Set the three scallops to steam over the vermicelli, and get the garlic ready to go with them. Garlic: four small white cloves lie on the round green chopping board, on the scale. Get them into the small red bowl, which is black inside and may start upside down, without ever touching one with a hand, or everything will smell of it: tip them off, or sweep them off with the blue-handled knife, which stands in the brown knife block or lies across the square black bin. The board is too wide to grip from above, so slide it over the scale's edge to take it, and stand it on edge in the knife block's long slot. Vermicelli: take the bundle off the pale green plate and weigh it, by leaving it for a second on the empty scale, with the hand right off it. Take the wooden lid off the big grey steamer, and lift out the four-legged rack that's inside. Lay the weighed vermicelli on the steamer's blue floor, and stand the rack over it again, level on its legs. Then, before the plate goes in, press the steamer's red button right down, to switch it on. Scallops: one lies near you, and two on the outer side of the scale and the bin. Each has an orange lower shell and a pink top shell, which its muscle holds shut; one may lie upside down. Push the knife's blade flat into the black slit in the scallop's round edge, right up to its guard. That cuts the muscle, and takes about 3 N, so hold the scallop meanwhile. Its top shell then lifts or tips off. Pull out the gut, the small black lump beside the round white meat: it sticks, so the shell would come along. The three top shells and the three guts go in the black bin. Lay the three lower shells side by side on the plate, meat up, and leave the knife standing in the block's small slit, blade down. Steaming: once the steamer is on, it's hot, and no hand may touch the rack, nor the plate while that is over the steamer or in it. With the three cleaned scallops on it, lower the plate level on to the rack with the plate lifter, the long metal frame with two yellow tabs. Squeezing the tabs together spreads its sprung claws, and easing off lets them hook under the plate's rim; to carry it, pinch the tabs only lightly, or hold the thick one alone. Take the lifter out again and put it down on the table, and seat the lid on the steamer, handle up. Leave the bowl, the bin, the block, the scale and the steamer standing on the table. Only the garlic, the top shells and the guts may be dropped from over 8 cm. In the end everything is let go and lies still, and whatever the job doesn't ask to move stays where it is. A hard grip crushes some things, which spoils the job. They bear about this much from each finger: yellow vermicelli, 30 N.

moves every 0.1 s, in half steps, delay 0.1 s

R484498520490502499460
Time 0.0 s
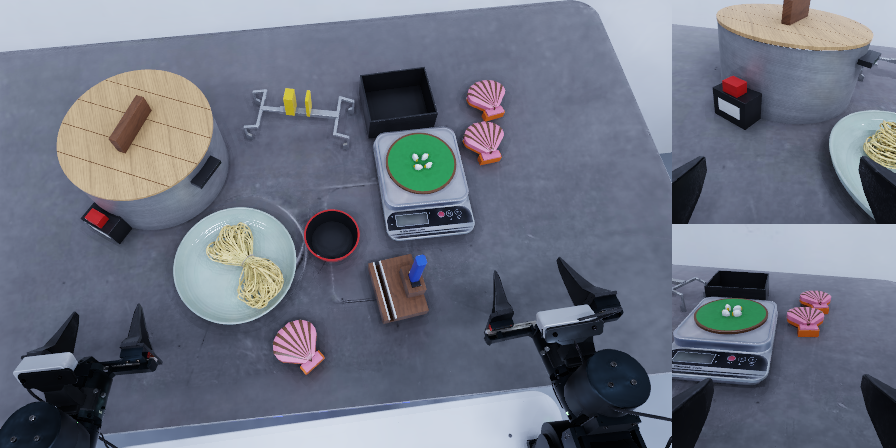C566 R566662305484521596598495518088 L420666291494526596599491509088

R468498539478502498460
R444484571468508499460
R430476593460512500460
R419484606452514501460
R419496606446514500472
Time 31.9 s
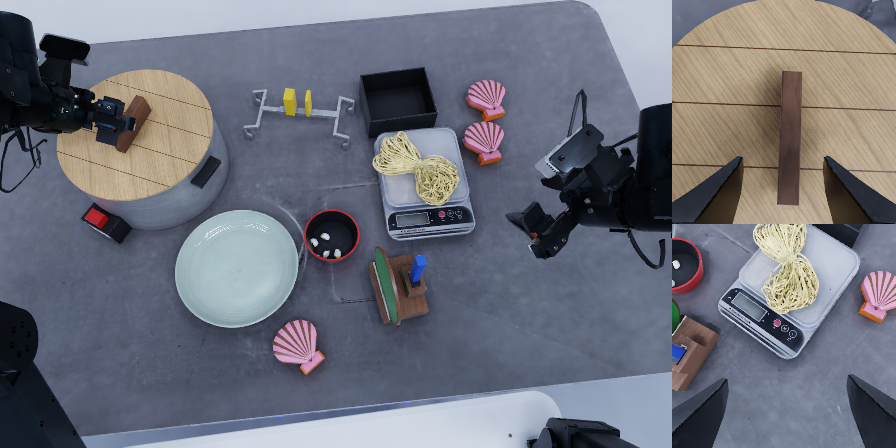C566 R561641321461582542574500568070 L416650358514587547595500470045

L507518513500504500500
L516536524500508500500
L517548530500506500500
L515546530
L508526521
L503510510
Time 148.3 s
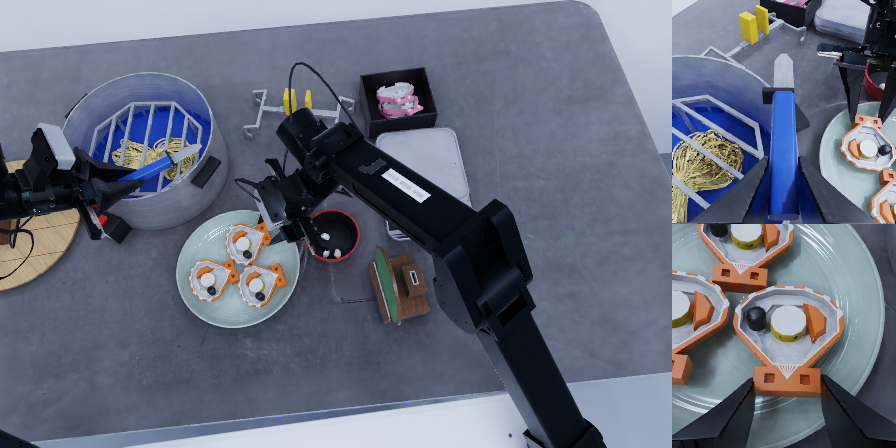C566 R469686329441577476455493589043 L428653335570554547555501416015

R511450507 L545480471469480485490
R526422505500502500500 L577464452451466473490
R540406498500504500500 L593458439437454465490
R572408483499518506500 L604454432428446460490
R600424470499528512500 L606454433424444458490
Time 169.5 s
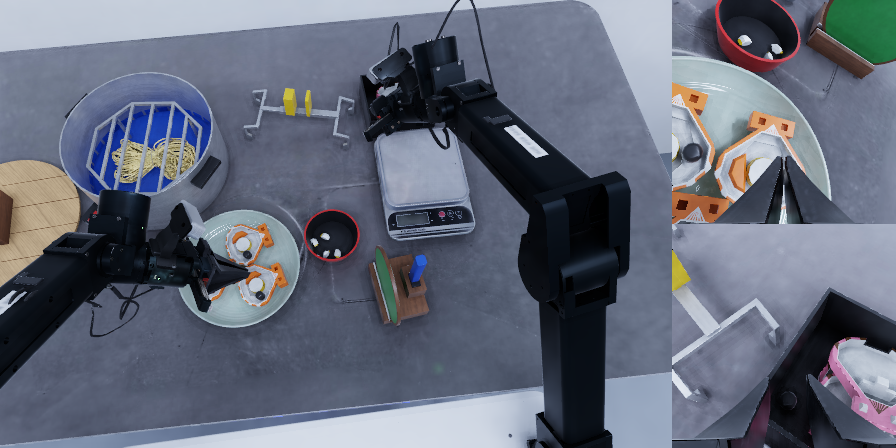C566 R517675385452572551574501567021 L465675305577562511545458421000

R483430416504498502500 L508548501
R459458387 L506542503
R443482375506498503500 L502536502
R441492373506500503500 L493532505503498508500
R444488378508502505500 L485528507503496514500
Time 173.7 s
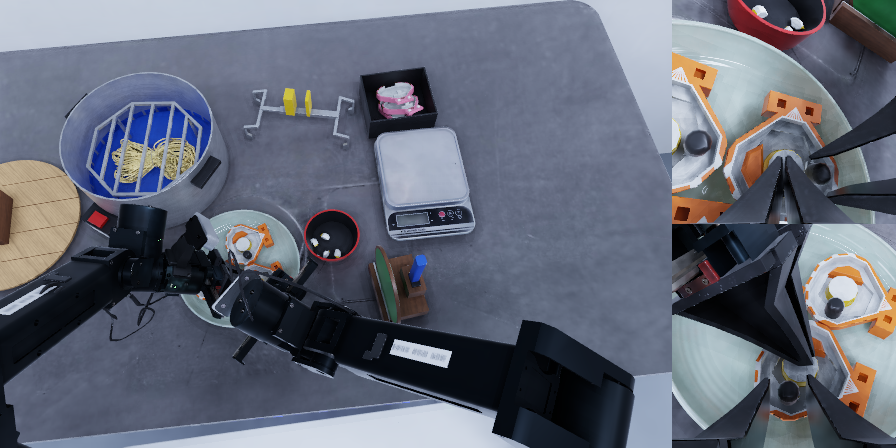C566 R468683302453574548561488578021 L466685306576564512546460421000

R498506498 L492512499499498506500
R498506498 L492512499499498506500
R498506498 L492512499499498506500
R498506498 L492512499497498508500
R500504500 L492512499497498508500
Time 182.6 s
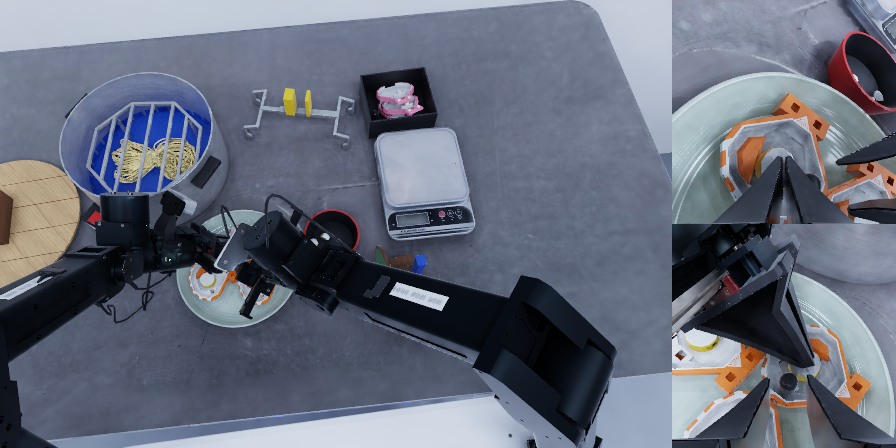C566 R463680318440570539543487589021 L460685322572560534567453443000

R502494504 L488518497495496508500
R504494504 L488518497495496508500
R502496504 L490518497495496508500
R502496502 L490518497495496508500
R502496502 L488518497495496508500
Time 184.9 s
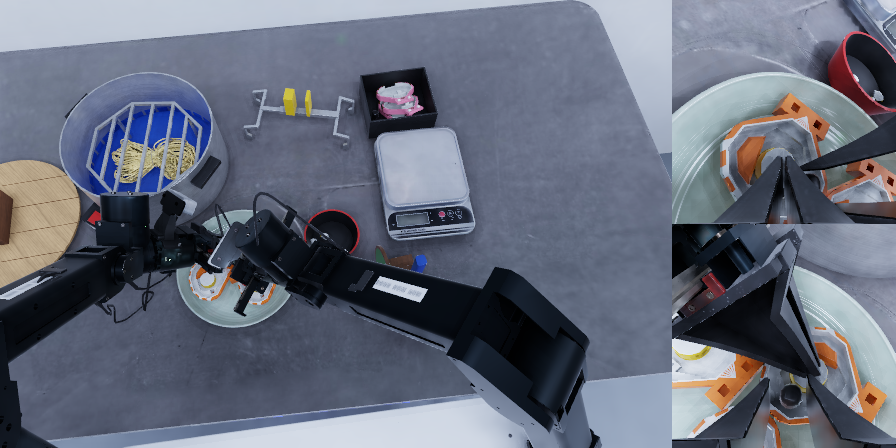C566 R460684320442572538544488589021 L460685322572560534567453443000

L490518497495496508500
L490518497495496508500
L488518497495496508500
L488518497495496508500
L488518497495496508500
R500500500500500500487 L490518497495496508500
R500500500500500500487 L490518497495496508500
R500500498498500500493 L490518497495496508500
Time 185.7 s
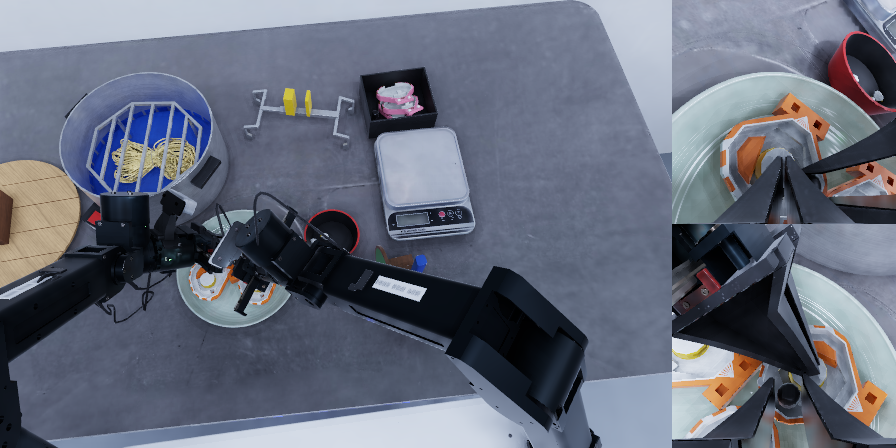C566 R461685320442572538544489589014 L460685322572560534567453443000

L488518497495496508500
L488518497495496508500
L488518497495496508500
R498496500500500498505 L490518497495496508500
R498490502 L490518497495496508500
R498484502 L490518497495496508500
R498476502 L488518497495496508500
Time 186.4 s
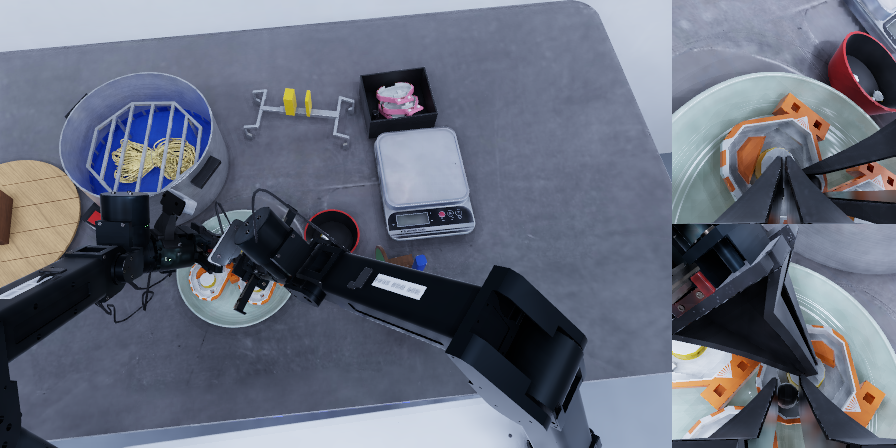C566 R461685320443573537544489589012 L460685322572560534567452443000

R498468500 L488518497495496508500
R500462498 L488518497495496508500
R500474500 L490518497495496508500
R502486502 L490518497495496508500
R502492502 L490518497495496508500
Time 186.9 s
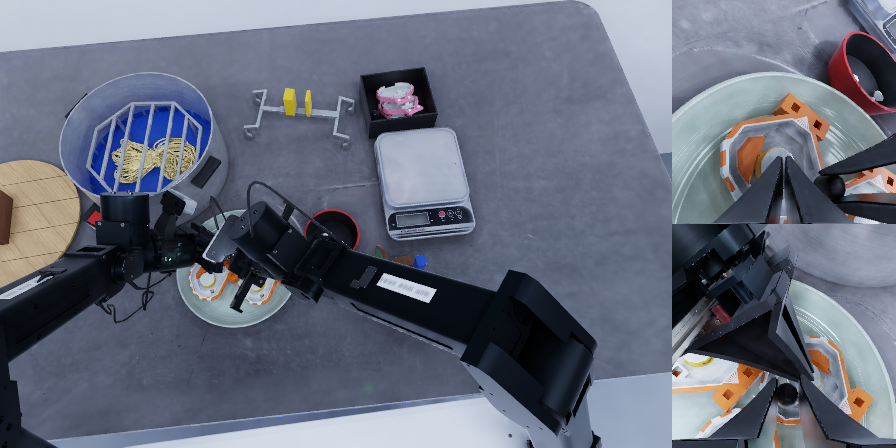C566 R460680319443573537544489589012 L460685322572560534567452443000

R502492502 L488518497495496508500
R500492502 L488518497495496508500
R500492504 L490518497495496508500
R500494504 L490518497495496508500
R500496502 L488518497495496508500
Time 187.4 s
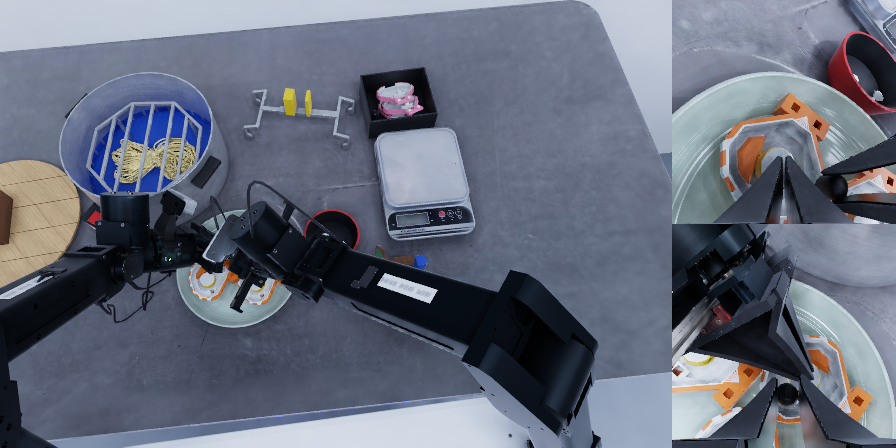C566 R460680319443573537544489589012 L460685322572560534567452443000

R500496502 L488518497495496508500
L488518497495496508500
L490518497495496508500
L490518497495496508500
L488518497495496508500
R507474495500500502490 L488518497495496508500
R515450490 L490518497495496508500
R539430510498504502490 L490518497495496508500
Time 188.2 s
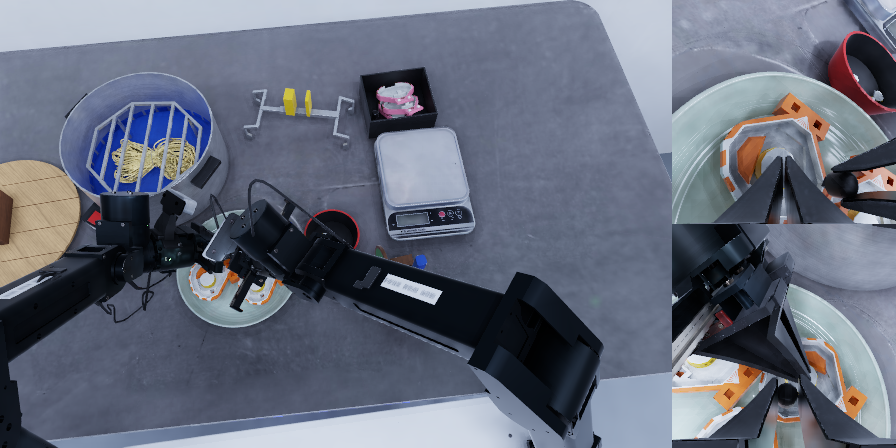C566 R461676319442572538544489589012 L460685322572560534567452443000

R559428530498506500490 L488518497497496508500
R578460577496512500490 L498504502502500500500
R585490607496514500490 L506492505509504495500
R590514622494516499490 L513476507513506489500
R586518620494514501490 L519462510516510486500
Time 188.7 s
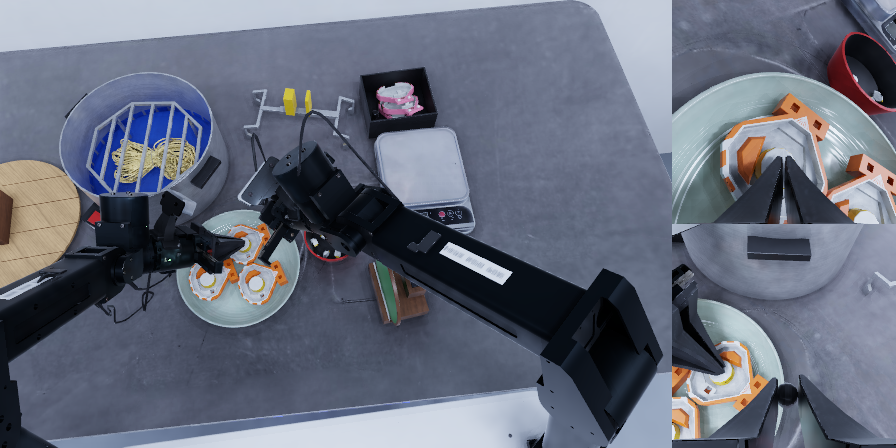C566 R476664335444571544554491584012 L460685322573559535567453442000

R580514619494512503490 L519442510513510487500
R580514619494512503490 L519426508511510487500
R582514619494514501490 L518434504511510487500
R582516617494514501490 L518456500509510487500
R580516617492514503490 L518470498507510489500
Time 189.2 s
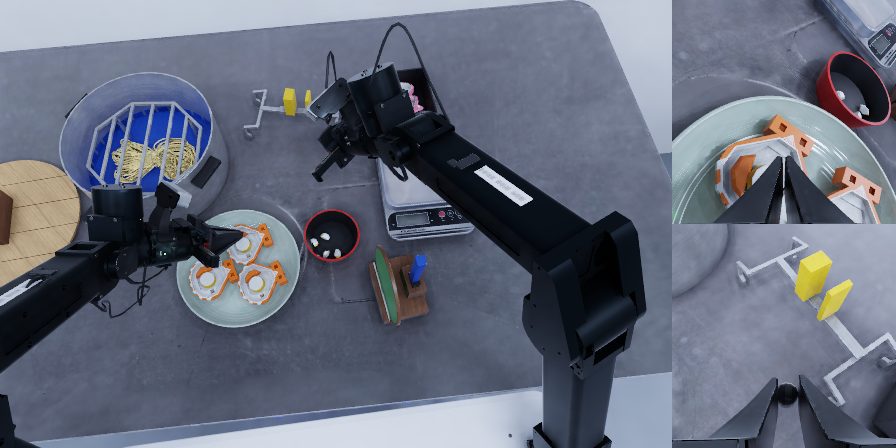C566 R497665366449570550566495575012 L461679324573558536566454441000

R582518617492514503490 L518468500507510489500
R577524607492512503490 L518468502509508489500
R570532598492510503490 L518468504509508487500
R539554554492504501490 L514472501507508489500
R515574514492500499490 L510484499503506492500
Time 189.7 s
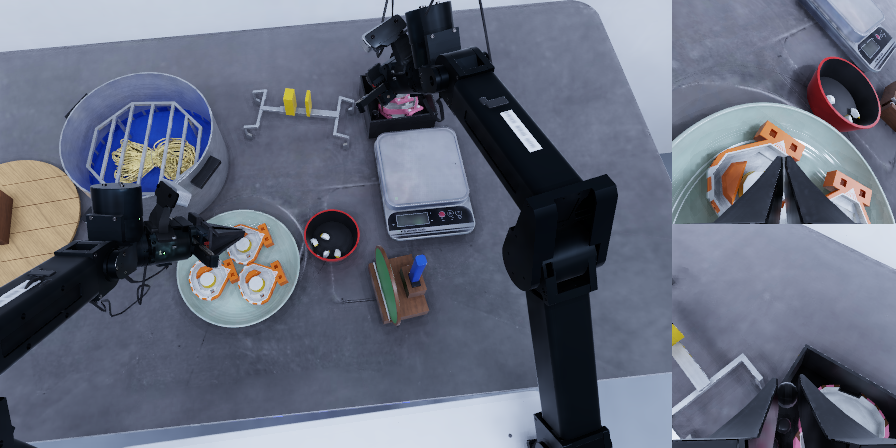C566 R516667394454569555576499565012 L462677324575555536563453438000

R494554495494496499490 L504490500
R490526497
R494510497
R496508498
R498510498
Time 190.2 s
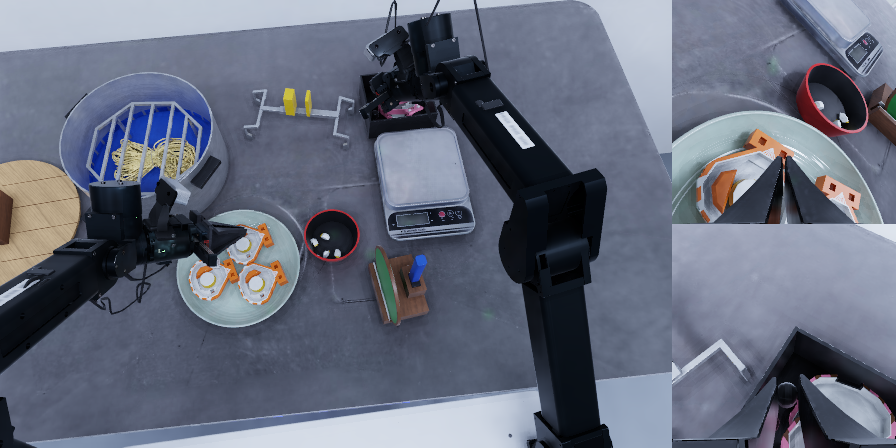C566 R516674395454571554576500565012 L463676323577553535561452437000

R498508498
R498508498
R500508498
R500506498
R500504500
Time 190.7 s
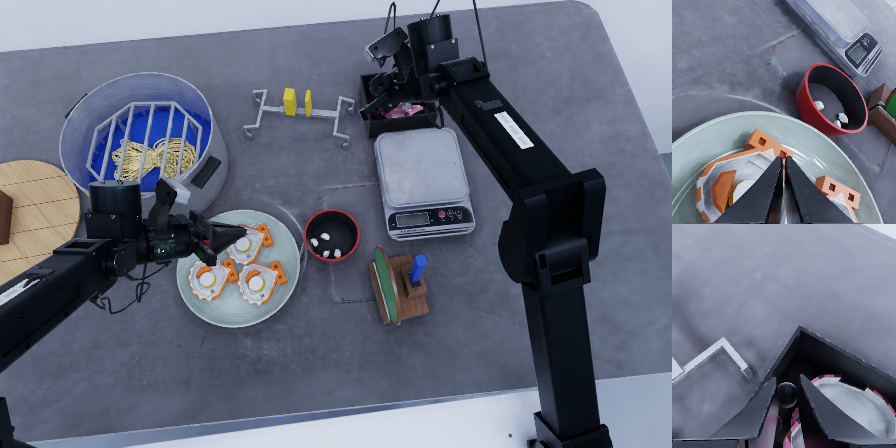C566 R516675395453571553575500566012 L463675323578553535561452437000

R502504500
hold
hold
hold
hold
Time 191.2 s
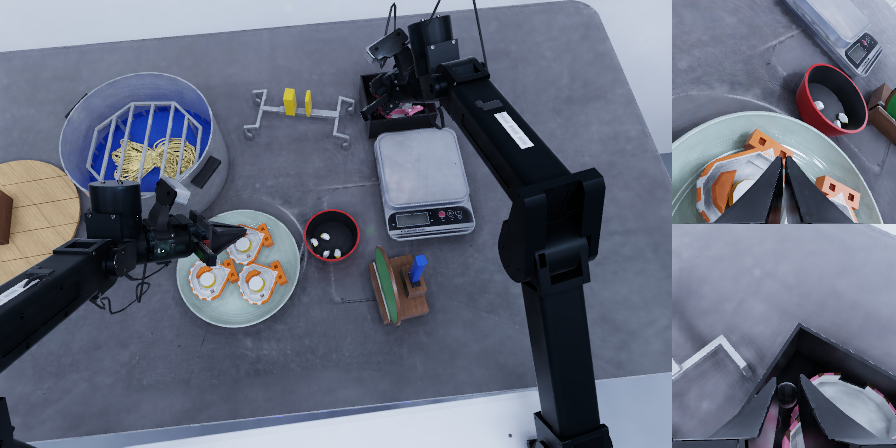C566 R516676395454571553575500566012 L463675323578553535561452437000

hold
R498498500500500500514 L500500500500500500540
R498498500502500500509 L500500500500500500540
R505470492502500500507 L519488514501494506540
R512442485 L535476528503488510538
R535414455500500500500 L560460557504476519525
R558412428498500498500 L568454581505464525511
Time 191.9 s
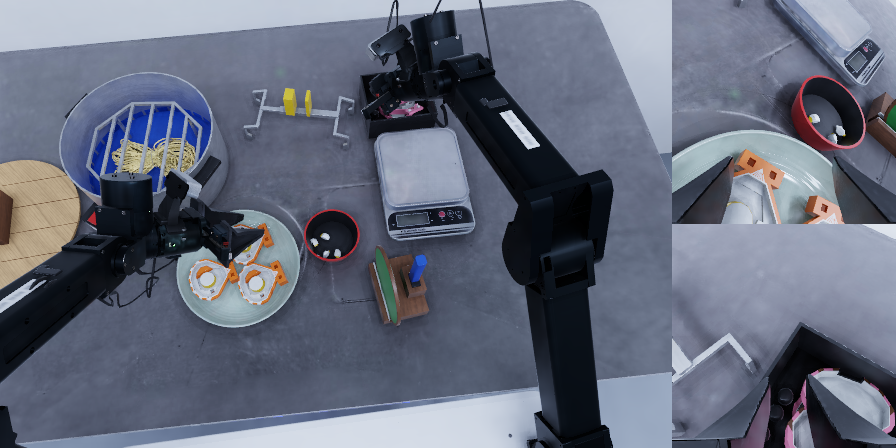C566 R517670392454572552575501566021 L468672327574555538565456438061

R576430403494500495500 L555468608505456531500
R581446394493498493500 L529494624503452532500
R580454388493498493500 L508514632500448536500
R580456386493498493500 L500516635502450536500
R580454386493496493500 L501516629504452535500
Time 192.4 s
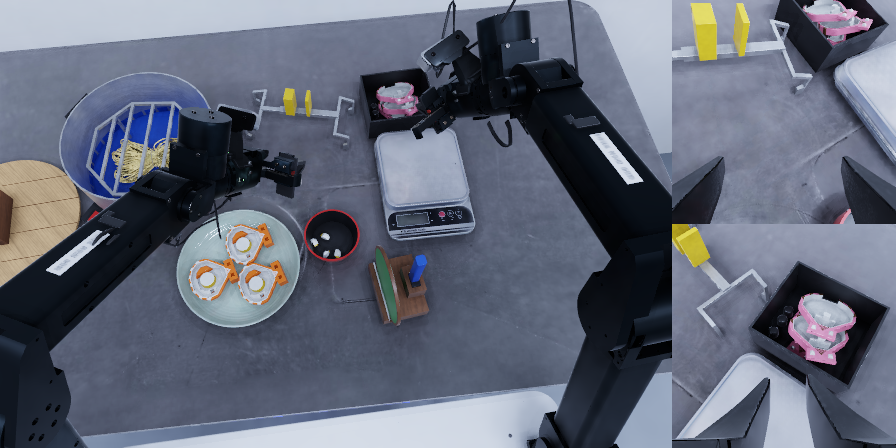C566 R535655369457576549575501566021 L480666354545566560588478459067

R580454386493496493500 L495518624504452535500
R578456387493496493500 L494518600501460528500
R576458387493496493500 L492518578500468524500
R562466404493496493500 L490518539499480514500
R551472419492496495500 L489518511497488508500
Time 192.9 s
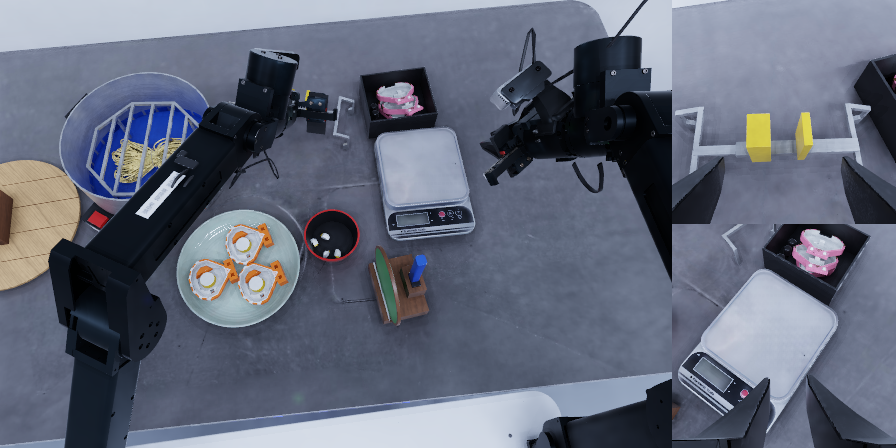C566 R555644344460580545575500567021 L482667380513570571599498483067

R525486452 L494512501498494504500
R506496477 L496508504
R497500492 L496510502
R496500496 L496512502
R496498496 L498510502
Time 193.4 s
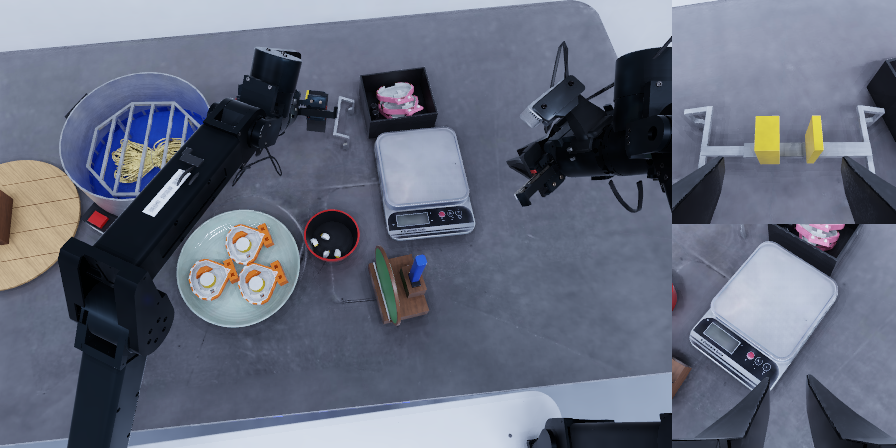C566 R560642337461582542574500567021 L481668380510571570599501486067

R496498496 L500506502
R498498496
R498498496
hold
hold
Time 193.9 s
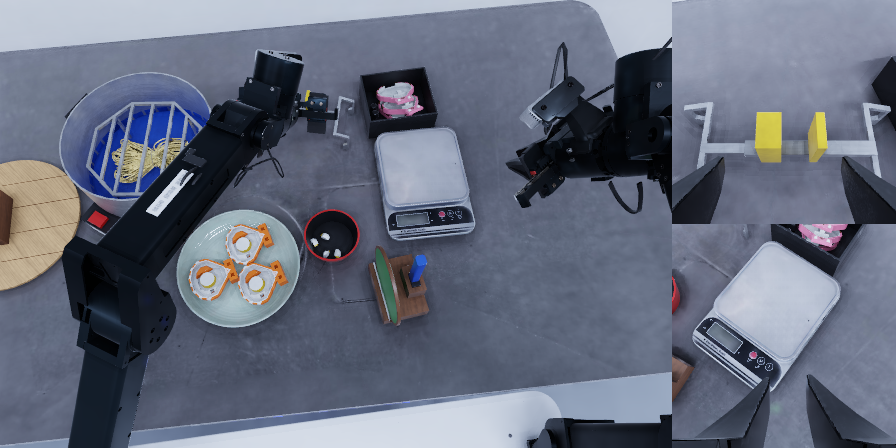C566 R559641336461582542574501568021 L480669380508571570599501487067

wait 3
L507516515
L511530531
L509546533
L505548529
L498528518
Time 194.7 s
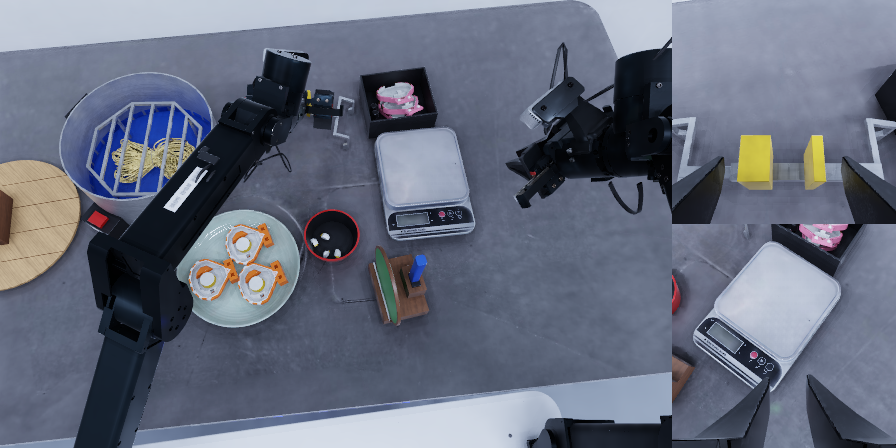C566 R559641336461582542573501568021 L483673385509570571599501487067

L497512506
hold
hold
hold
L500504498
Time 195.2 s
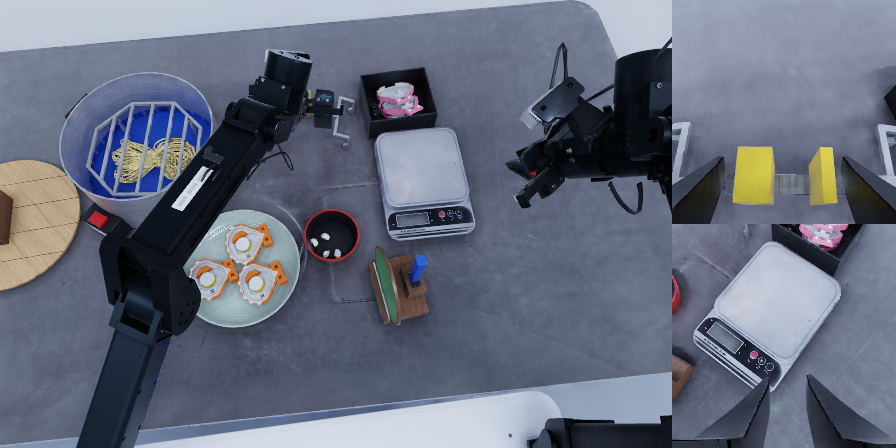C566 R559641336461582542573501568021 L482676388508570571599501488067

L500502498
hold
hold
hold
L500500500500500500471
L500500500500500500471
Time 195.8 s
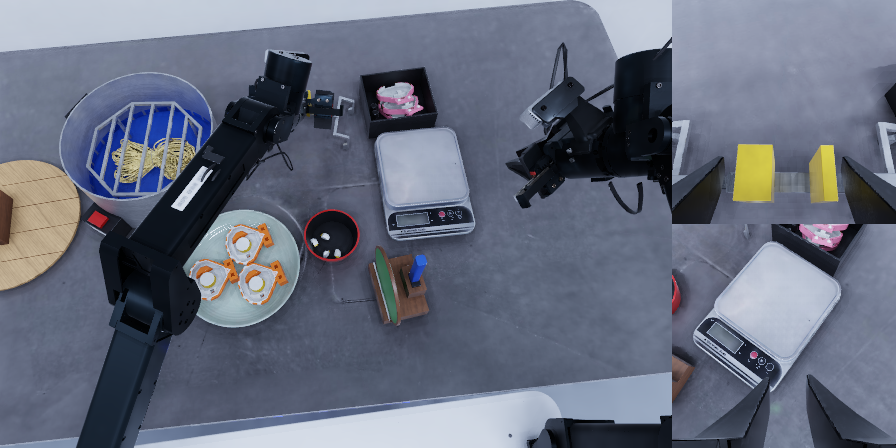C566 R559641336461582542573501568021 L482676388508571570599501488067

L500500500500500500482
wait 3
L499478492500500500507
L497456486
L500434462500502500500
L506416444504504498500
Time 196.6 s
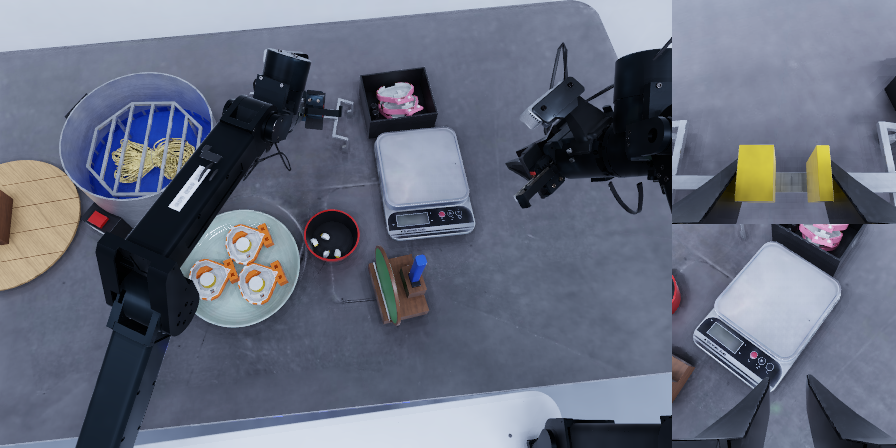C566 R559641336461582542573501568021 L482676386508572569599501488041

L517432411506510497500
L526460390508514497500
L529480376508518497500
L531478379509518495500
L527472380509518495500
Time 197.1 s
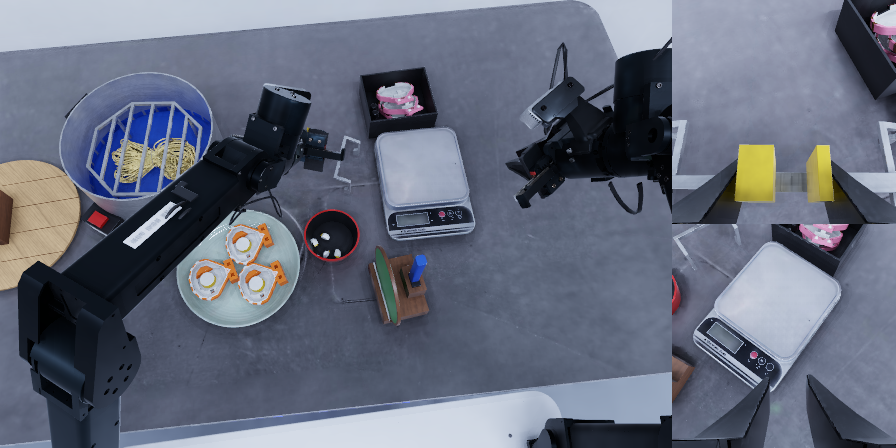C566 R559641336461582542573501568021 L485668359514574566597502478041

L525472380509516495500
L504478382509516495500
L482482387508514497500
L447482408508510497500
L425482426508508497500
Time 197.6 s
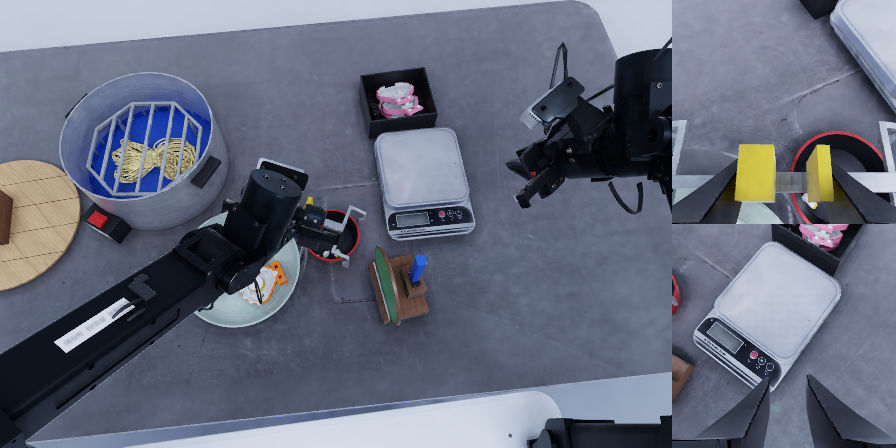C566 R559641336461582542573501568021 L484667329523573565594501465041

L409484442507508495500
L400486453506506497500
L417486463506506497500
L437488469506506497500
L470488483504506496500
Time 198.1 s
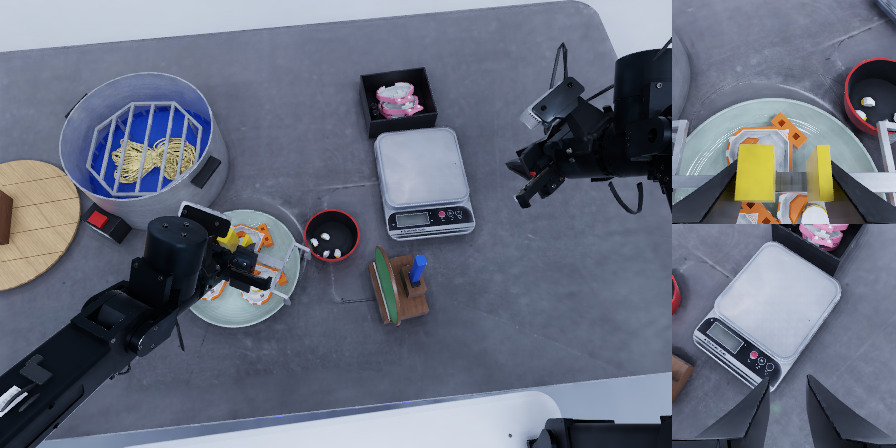C566 R559641336461582542573501568021 L462667316526572565593501462041

L492488495504504498500
L506488501504504498500
L504488502
L504488502
L504486502
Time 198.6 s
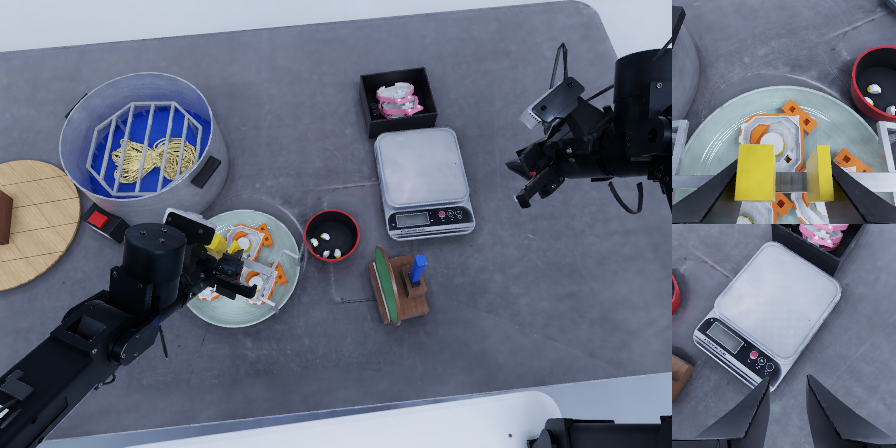C566 R559641336461582542573501568021 L459667314527572564592501461041

L504488502
L502492502
L502494500
L500496502
hold
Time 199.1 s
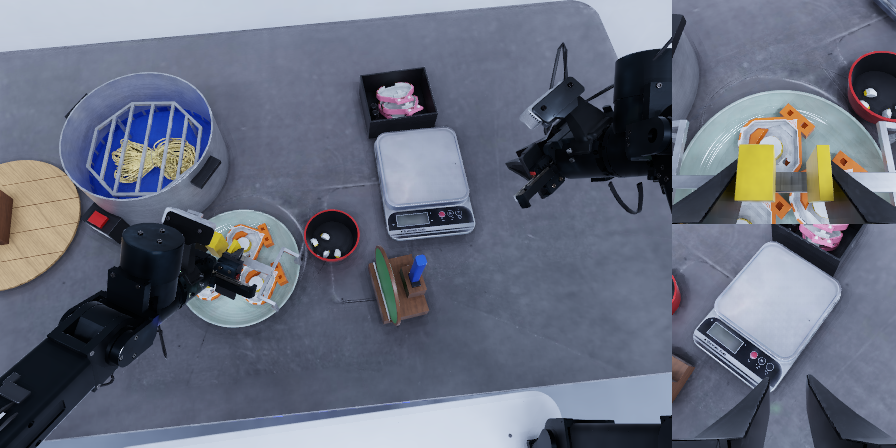C566 R559641336461582542573501568021 L460666314528570565592501460041

hold
hold
hold
L500500500500500500490
hold
L500500500500500500478
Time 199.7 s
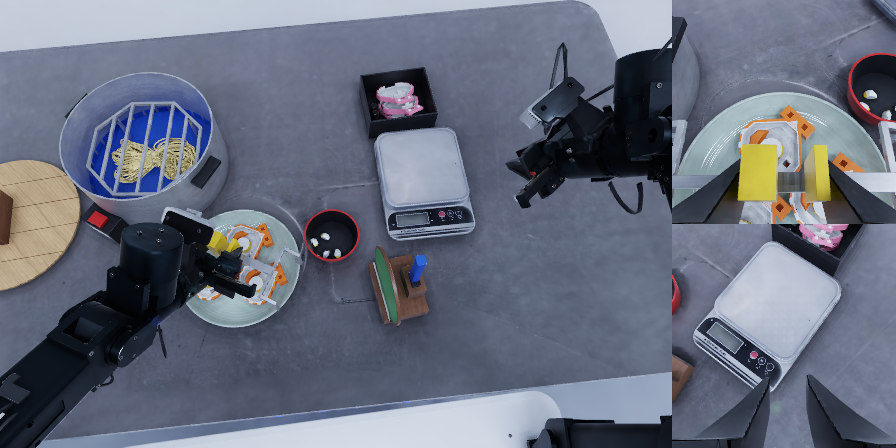C566 R559641336461582542573501568021 L460666314528570566592501460037

L500500500500500500482
L500500500500500500488
L500500500500500500495
L500500500500500500495
L500500500500500500495
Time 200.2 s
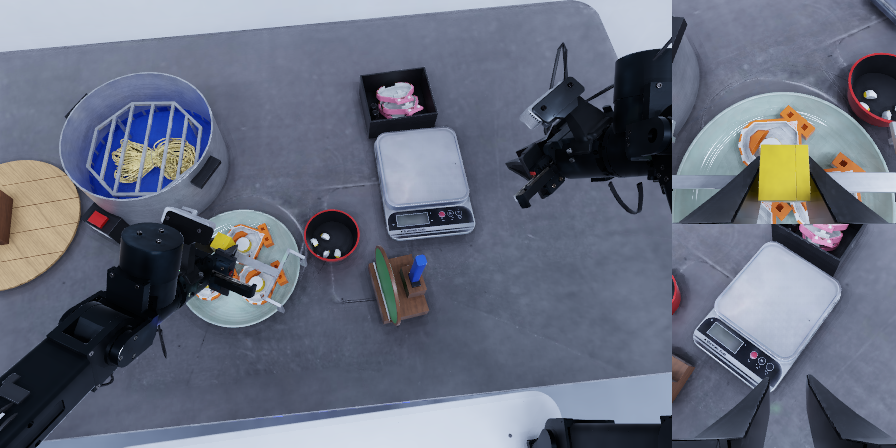C566 R559641336461582542573501568021 L460666314528570566592501460022

L502514504498500500505
L503528506496500498500
L502544504
L500550500
L500544500
L502534502
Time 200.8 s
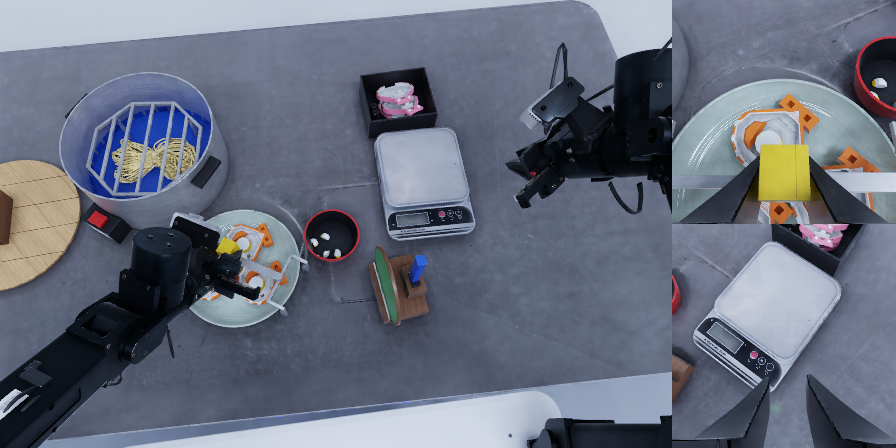C566 R559641336461582542573501568021 L460674315528571564592499460022

L502518502
L500508500
L500504498
L498504498
L498504498
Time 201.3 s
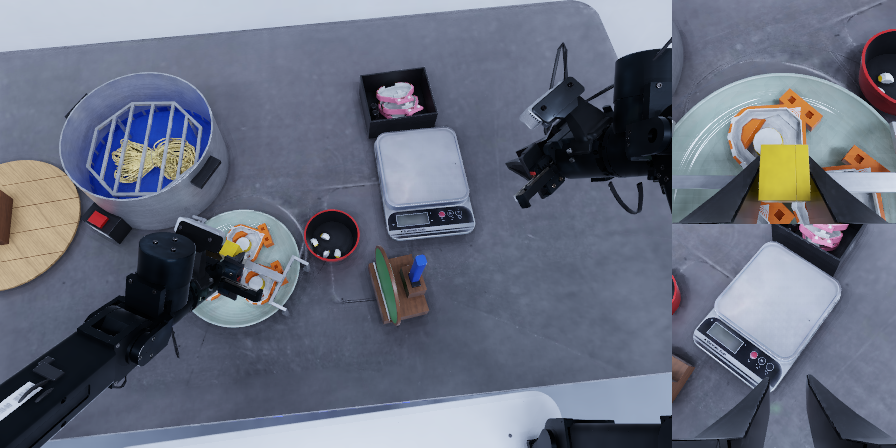C566 R559641336461582542573501568021 L460676316529570565592500460022

L498504498
L500504498
L500504498
L500504498
L500504498
L500504498
L498504498
L498502496
L500502496500500500518
L498502498498500502518
L500500498500500500510
hold
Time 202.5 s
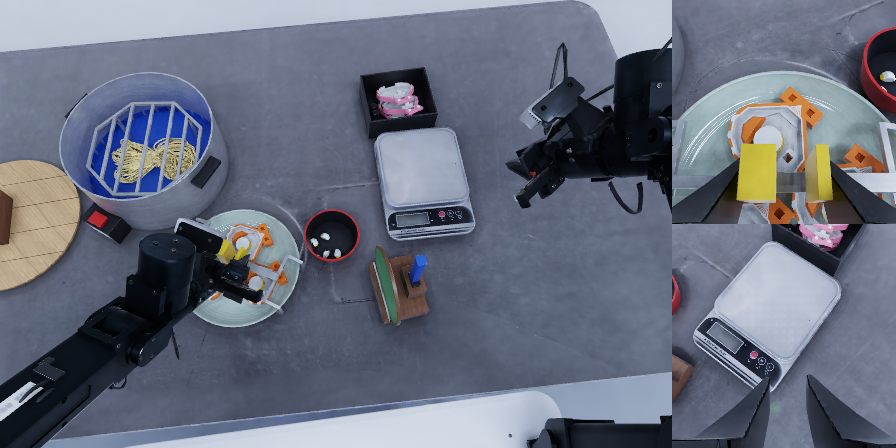C566 R559641336461582542573501568021 L460677315528571565592500460041

hold
hold
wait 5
L500490500
L500478500
L502458500
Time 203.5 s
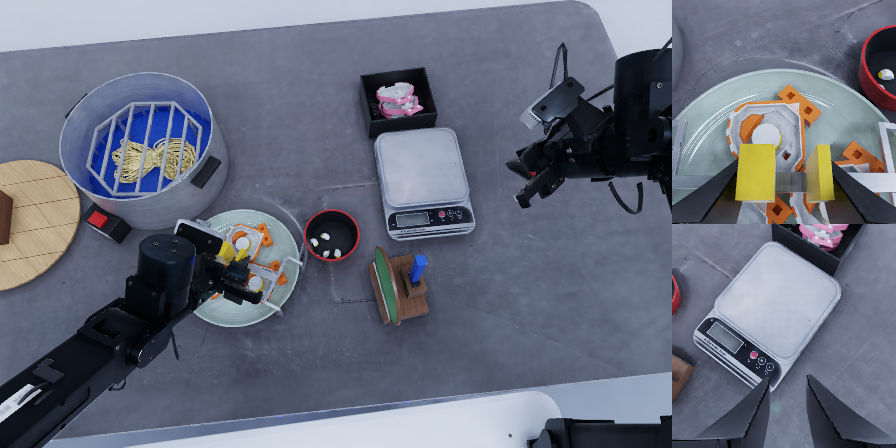C566 R559641336461582542573501568021 L460676314529571564592499460041

L506442503
L508424503
L507406507506498499500
L503394508508498499500
L499392510508498501500
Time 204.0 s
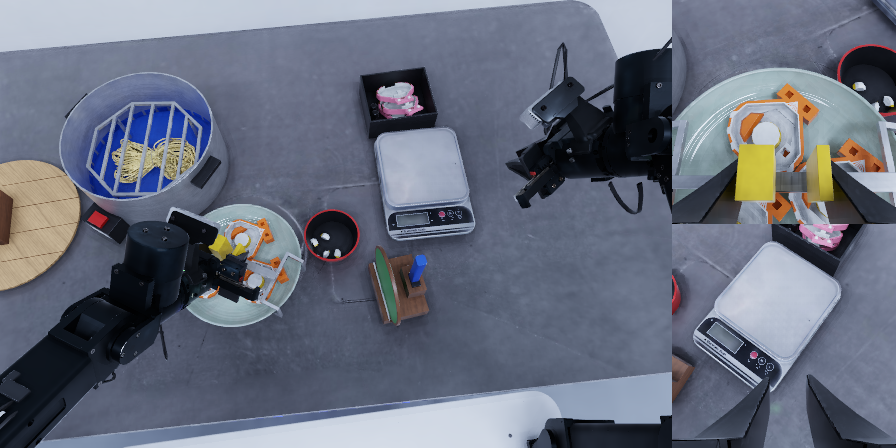C566 R559641336461582542573501568021 L462664312529573562591498459041

L497394510506498501500
L497392510506498501500
L477410532506492501500
L458428554506486501500
L440460574506480501500
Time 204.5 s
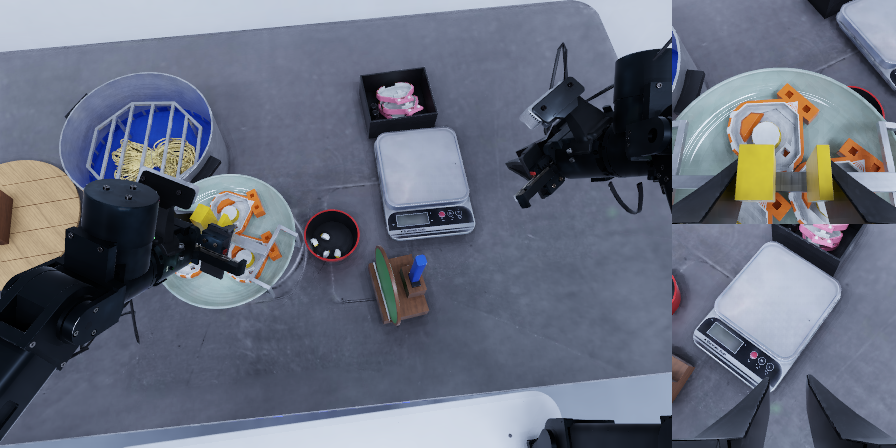C566 R559641336461582542573501568021 L460643315528573563592498461041

L433476584508480501500
L435484588508480501500
L436480592510482501500
L436476594512482499500
L434476596512482501500
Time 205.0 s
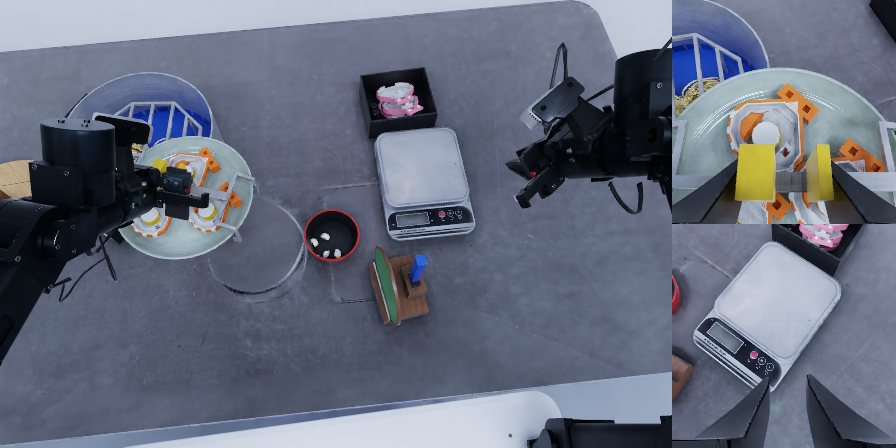C566 R559641336461582542573501568021 L444643332516575565598498478041

L434476596512480501500
L434478594512480501500
L430478593510478501500
L426480593510478503500
L431482585510480503500
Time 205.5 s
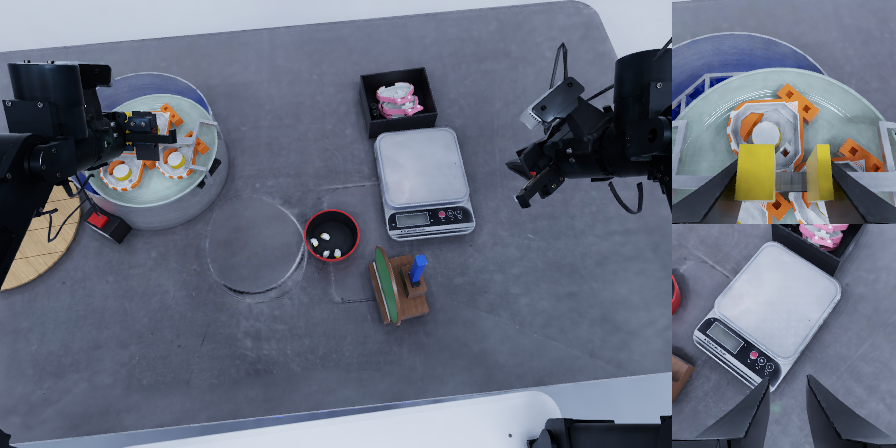C566 R559641336461582542573501568021 L431643350507574567600498492041

L436484576508480503500
L458496552508486503500
L477508532508492503500
L490502519508496503500
L492490517510498501500
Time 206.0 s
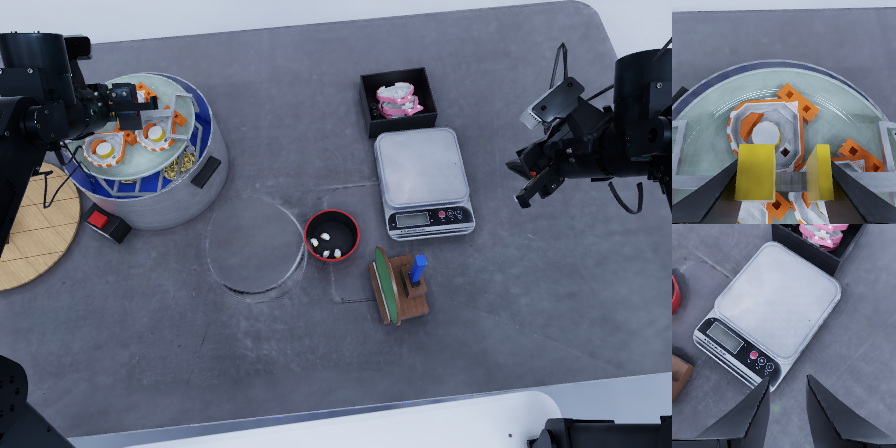C566 R559641336461582542573501568021 L420646363498574567600499504041

L492480515510498501500
L492478515510498503500
L492478515510498503500
L492478515510498503500
L495482512508500503500
